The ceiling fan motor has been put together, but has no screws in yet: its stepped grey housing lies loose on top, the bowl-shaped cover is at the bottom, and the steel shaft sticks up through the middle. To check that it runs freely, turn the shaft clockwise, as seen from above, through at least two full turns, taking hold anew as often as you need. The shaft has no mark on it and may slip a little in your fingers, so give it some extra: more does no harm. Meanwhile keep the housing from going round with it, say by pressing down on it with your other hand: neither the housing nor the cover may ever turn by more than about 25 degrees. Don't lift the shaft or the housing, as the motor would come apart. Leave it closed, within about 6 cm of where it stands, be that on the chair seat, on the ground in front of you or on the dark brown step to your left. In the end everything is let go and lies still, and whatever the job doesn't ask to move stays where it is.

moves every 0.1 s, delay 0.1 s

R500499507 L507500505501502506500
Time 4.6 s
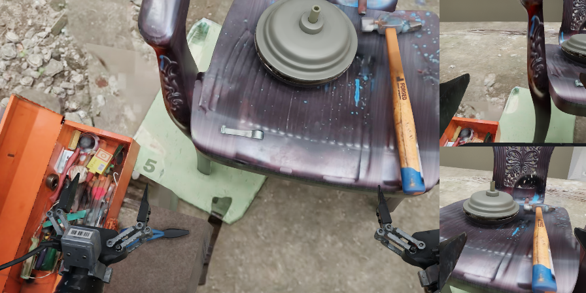C576 R559677282489528595599499512102e584651121 L451673283515526595599502484101e424651123

R499498514499499500500 L513501510501505512500
R498496519498498500493 L519501514501507514494
R497496521498498499493 L520500516502507516494
R498495525499498499490 L524501519503509519491e475510535
R497495528498497499493e513515533 L527502521503511522494e472509542
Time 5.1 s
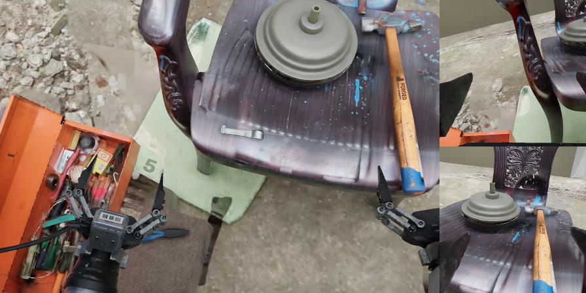C576 R559676290487531594599498514096e586656130 L459674289518528594593527475096e418655132

R496495533497496499489e516515541 L531503524504513526489
R496494536497496499492 L536503526504515529492
R495494540496495499487 L540505530506517533487
R495495543495494499490 L542504533507519536491
R494494545495494499484e524504563 L543508534508522539484
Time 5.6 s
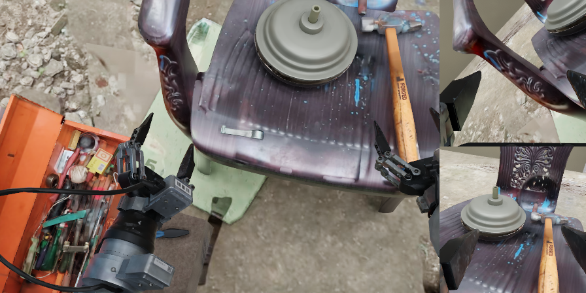C576 R556674306481538591598498522080e592662152 L474676302525533591557571459080e403657160

R494496546494493499488e527497565 L544507536510524541489e490492578
R493499545492492498482 L542511536512525542483e499490573
R493501544492491499487 L542511536513526541488
R493504541491490498492 L538514534514526542492
R492507538490490498500e543450566 L535514534515527541500
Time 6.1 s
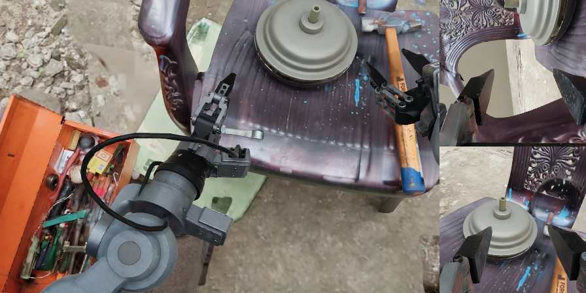C576 R551673328468549581593502536057e607656184 L496681320537539584473591469058e399652198

R494508535490490497500 L532514531515527538500
R494510531490490497500 L527514530515525536500
R494511526491491498500 L522514526515523532500
R495512523491491498500 L520513523515523529500
R495512518491491499500e500466540 L515513520513521525500
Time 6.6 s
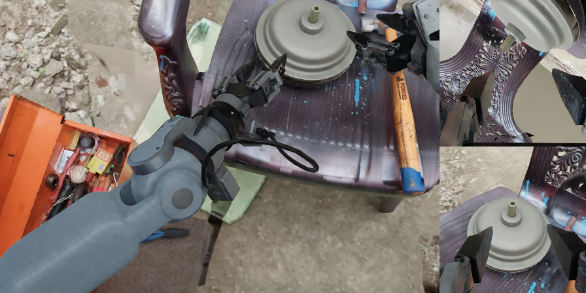C576 R545678342455562564585508552056e618635212 L511687334547546575418555518057e403641223

R496511516491492499500 L514511518512519522500
R497510513493494499500 L510509515511516518500e511488519
R496510511494494500500 L508508512509514516500e510490516
R497510508494495500500e493480523 L506508510508511513500
R499508508495496499500e494478522 L506505509507510511500
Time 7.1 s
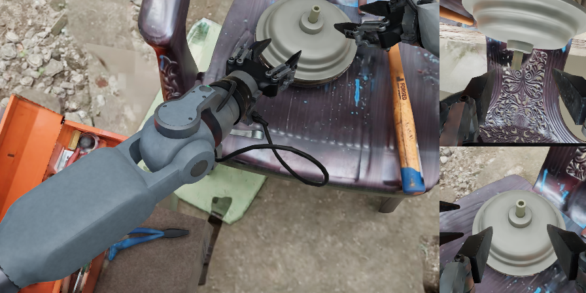C576 R541682348447570548577516562056e615624227 L518692341553549569416518552057e408634234

R500507506496496499500 L505506507506509509500
R498507504496496500500 L504504507506508508500
R500505503498498499500 L501503504503504505500
R501502503e499492505
Re501494502
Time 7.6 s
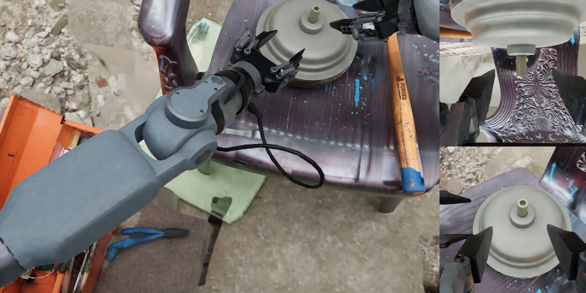C576 R540685350445573541573519565056e612618234 L520694343555551566422502563057e410630238

R503501500
R503501500
R502501500
hold
hold
